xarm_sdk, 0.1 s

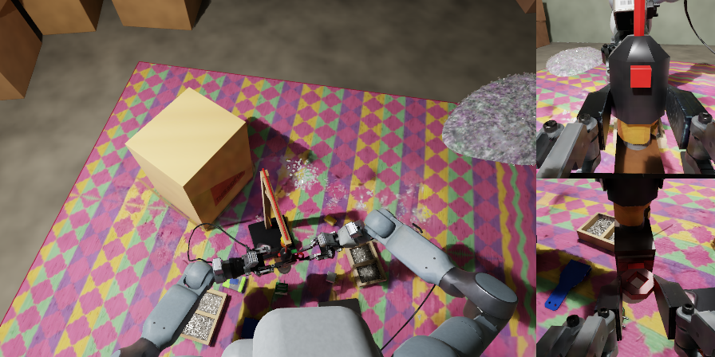R 379 -54 281, -17 85 -50, 98 21 2, 26. L 367 -2 339, 20 -98 0, -98 -20 0, 38. Camera 42 43 1476, 48 0 -88, -3 -100 -2
right.set_servo_cartesian([379.3, -53.8, 281.1, 178.1, -59.9, 103.7])
right.set_gripper_position(216)
left.set_servo_cartesian([367.3, -2.4, 338.9, 138.8, -89.7, -37.2])
left.set_gripper_position(318)

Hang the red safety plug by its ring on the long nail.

right.set_servo_cartesian([378.5, -54.5, 280.0, 178.2, -59.9, 103.7])
right.set_gripper_position(0)
left.set_servo_cartesian([367.0, -2.7, 338.7, 137.0, -89.7, -35.5])
left.set_gripper_position(0)
